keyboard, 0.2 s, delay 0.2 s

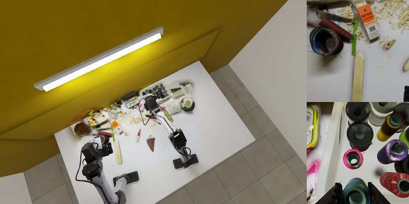R -42 1230 342, -25 83 50, 89 -1 46, 26. L -330 1017 -16, -8 90 43, 96 -4 26, 94. Camera 1314, 0 96 27, 100 0 0

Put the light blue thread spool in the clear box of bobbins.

R> f5 x11
